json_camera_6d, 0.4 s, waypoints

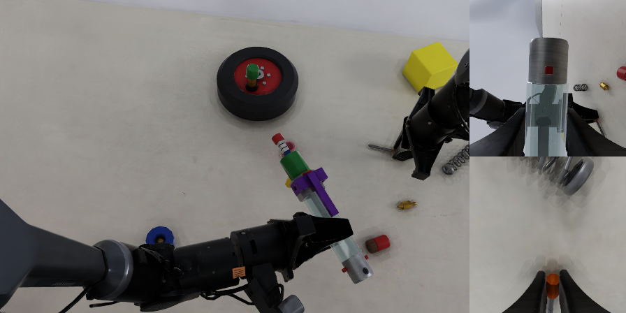R 291 -10 811, -18 42 89, -25 85 -46, 10. L 126 98 590, 95 -16 27, -19 42 89, 30. Camera 722, 0 -49 -87
{"right": {"position": [0.291, -0.010, 0.811], "rotation": [0.953, 0.300, 0.049, -0.246, 0.854, -0.458], "gripper": 0.010}, "left": {"position": [0.126, 0.098, 0.590], "rotation": [0.255, 0.893, -0.371, -0.187, 0.422, 0.887], "gripper": 0.030}}

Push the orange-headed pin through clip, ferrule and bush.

{"right": {"position": [0.267, -0.023, 0.755], "rotation": [0.953, 0.188, 0.236, -0.080, 0.911, -0.404], "gripper": 0.000}, "left": {"position": [0.121, 0.090, 0.574], "rotation": [0.287, 0.857, -0.427, -0.109, 0.472, 0.875], "gripper": 0.000}}
